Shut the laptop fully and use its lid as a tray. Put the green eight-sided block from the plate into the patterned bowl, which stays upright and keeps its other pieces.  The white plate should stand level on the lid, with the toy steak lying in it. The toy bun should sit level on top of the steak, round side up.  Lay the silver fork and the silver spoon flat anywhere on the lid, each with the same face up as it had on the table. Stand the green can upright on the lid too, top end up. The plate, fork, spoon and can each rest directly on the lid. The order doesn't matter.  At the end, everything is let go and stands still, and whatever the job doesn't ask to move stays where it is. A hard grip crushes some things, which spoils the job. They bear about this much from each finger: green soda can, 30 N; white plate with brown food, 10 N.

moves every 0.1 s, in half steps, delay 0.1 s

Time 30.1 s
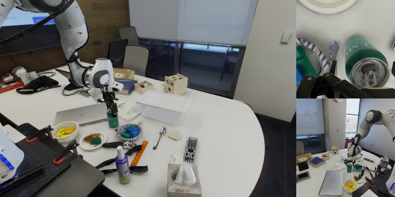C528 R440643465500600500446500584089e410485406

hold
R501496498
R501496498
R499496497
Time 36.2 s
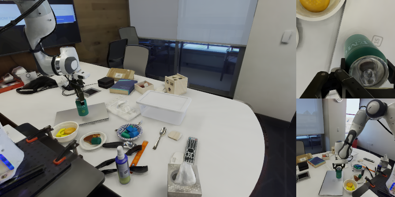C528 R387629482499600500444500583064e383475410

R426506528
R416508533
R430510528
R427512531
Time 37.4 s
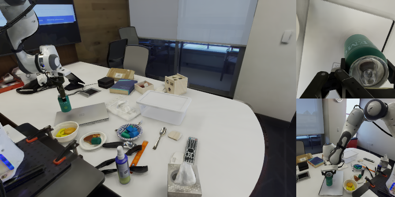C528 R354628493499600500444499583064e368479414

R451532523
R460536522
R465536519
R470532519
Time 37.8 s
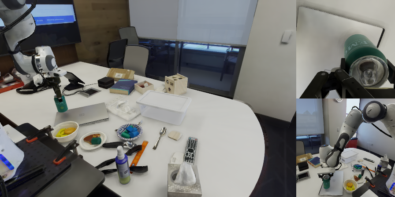C528 R347631495499600500444499583064e365482416

R479532516
R485530512
R490532509
R493532508
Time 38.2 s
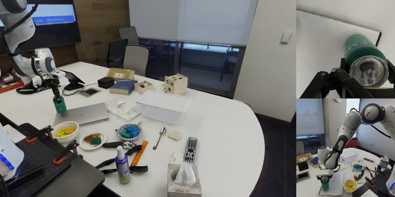C528 R344633496499600500444500583064e363485418

R493534508
R495528509
R495522509
R494516511
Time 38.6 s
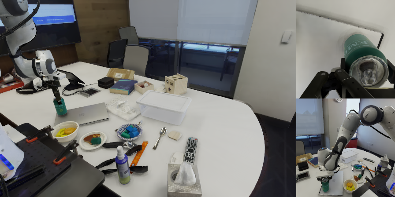C528 R344636496499600499444500583064e363487419

R494512511
R493512508
R493512508
R494510506
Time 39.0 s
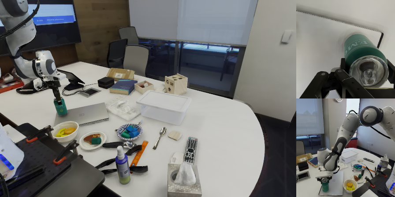C528 R344637497500600499445501584064e362487419

R496506505
R501502504
hold
hold
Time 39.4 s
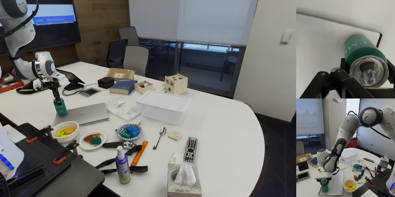C528 R343638497500600500446500584064e361488420

hold
hold
hold
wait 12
R501500496500498500521
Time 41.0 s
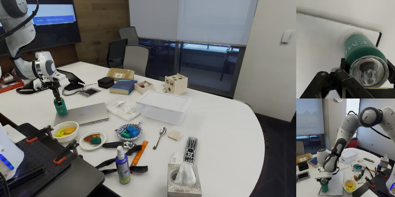C528 R343638498500600500446500584064e361488420

R501500496500498500521
R501500498500498500520
R501500498500498500511
hold
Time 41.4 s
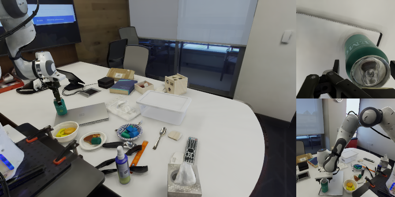C528 R343638497500600500446500584084e361488420

hold
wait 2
R503464499
R503430497
R520392480501494498500
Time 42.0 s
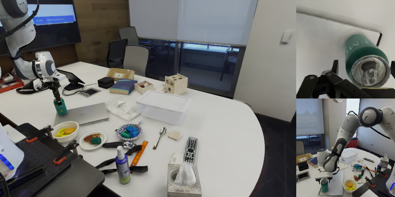C528 R343637498500600501446499584085e362487419

R538366459499490497500
R558390434494484498480
R573422416494482498480
R579456407494480498483
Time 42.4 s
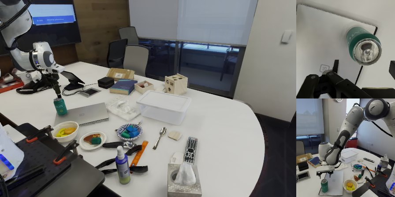C528 R347623496499600503441497581078e365477413

R559480426494486498492
R554496433496484499500
R552508438499482497500
R560516435501480498500
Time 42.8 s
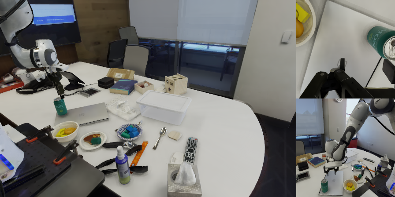C528 R357620485499600500435500576066e370470407

R549512448501484498500
R553512447501484498500
R557510448501482498500
R564514442503480499500
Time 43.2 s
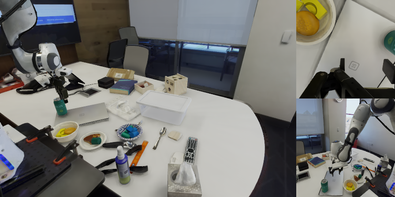C528 R365624477499600499429500570066e373469405

R553508453503484499500
R555510450501484498500
R557512448501482498500
R564514442501478498500
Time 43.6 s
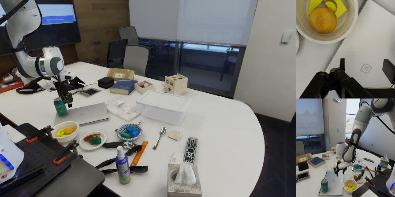C528 R373627469499600500423500564066e378469404

R554510456501484498500
R560512454501484498500
R562514452501482496500
R569518444501480496500
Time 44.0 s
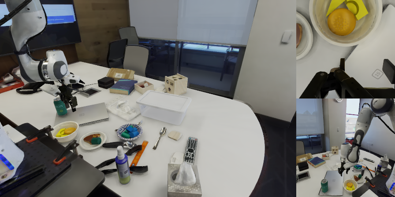C528 R381630461499600499418499557066e382468403

R557514455501484496500
R560518454501484498500
R562520452501482498500
R570526447501480498500
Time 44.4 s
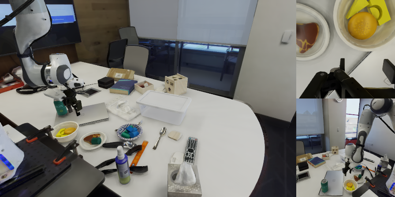C528 R389633453499600499413500550066e386469403

R560522458501484498500
R561526456501484498500
R561528454501482498500
R570532449501480498500
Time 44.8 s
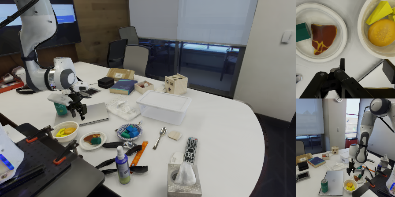C528 R397635445500600500409500542066e391470402

R557528459500484500500
R561530456500484500500
R564530453500482500500
R573534446501480498500
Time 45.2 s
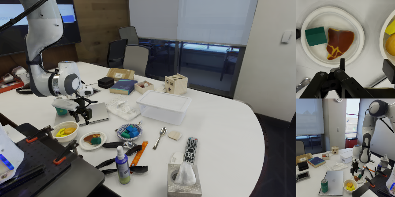C528 R405639438499600499406500534066e396472402

R561528456501484498500
R561534456501484498500
R561540454501482498500
R564542453501480498500
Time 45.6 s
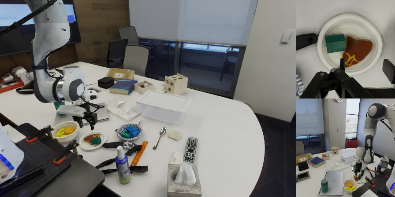C528 R413642430499600500404500526066e402475402

R556538463500484500500
R548546475500488500500
R541548487501492498500
R536552494501492498500
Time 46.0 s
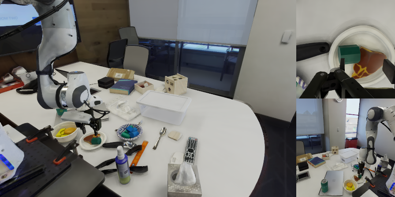C528 R419646424499600500402499520066e407479402

R531552496499494497500
R530548498499494497500
R529536502499494496500
R526532503499496496500
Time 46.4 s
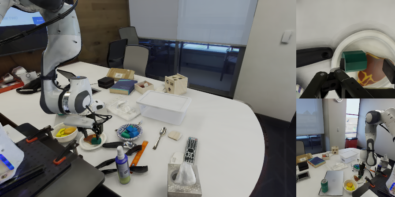C528 R420651422498600500402498518066e410484405

R524530504
R521530506
R521532506
R521532506
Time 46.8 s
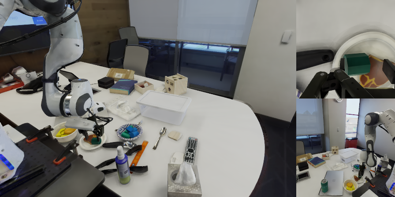C528 R421654422498600500402498518066e411487406

R521526506
R521522506
R523516508
R523512508
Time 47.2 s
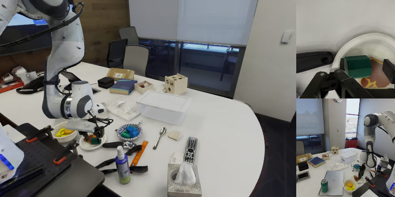C528 R421656422498600500402498517066e411489407

R521512506
R521512506
R518510504
R511508504
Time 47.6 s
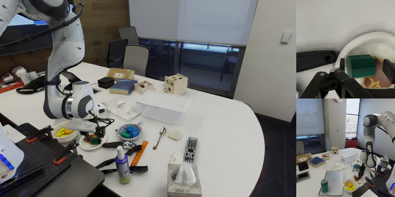C528 R423657422499600500401499517066e411490408

R503506503
hold
hold
hold
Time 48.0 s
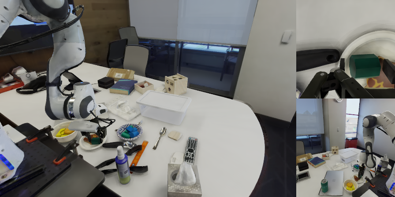C528 R424658423500600499401500516066e410491410

hold
hold
hold
hold
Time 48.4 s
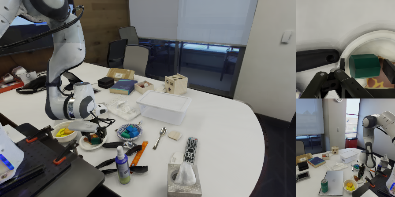C528 R423658423500600499401500517066e410491410

hold
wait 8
R501496498500500500464
R501496498500500500464
R501496498500500500467
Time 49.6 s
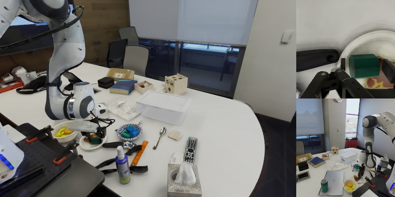C528 R423658423500600499401500516059e410491410

R501498498502500501476
R499498497500500500485
R499498497500500500486
R500498500500500500486
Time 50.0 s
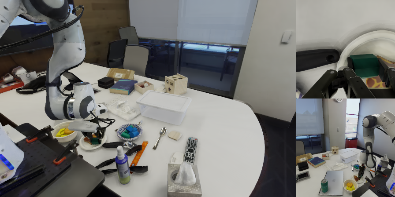C528 R423658423500600500401500517044e410491410

hold
hold
R504464501500504500490
R506430502500508500490
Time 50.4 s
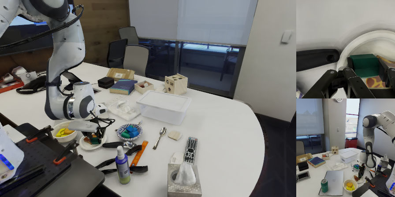C528 R423658423500600500401500517044e410490409

R518414509500524500490
R527408512497538501490
R534428517497550501490
R537450516497556503490
